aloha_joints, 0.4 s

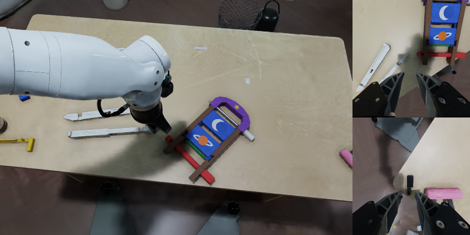R joints 5 -36 -69 -42 -3 -51 21, 393 -587 31, 1 0 -100, 78 62 1, 27. L joints -23 -76 45 -87 -152 51 26, 424 51 122, -1 0 -100, -57 -82 0, 26. Camera 181 -62 745, 41 7 -91, 17 -99 0
[-0.403, -1.329, 0.780, -1.522, -2.649, 0.891, 0.458, 0.34, 0.081, -0.628, -1.200, -0.735, -0.051, -0.888, 0.366, 0.34]

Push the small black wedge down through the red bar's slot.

[-0.403, -1.329, 0.780, -1.522, -2.649, 0.891, 0.458, 0.35, 0.028, -0.644, -1.189, -0.700, -0.046, -0.887, 0.339, 0.34]
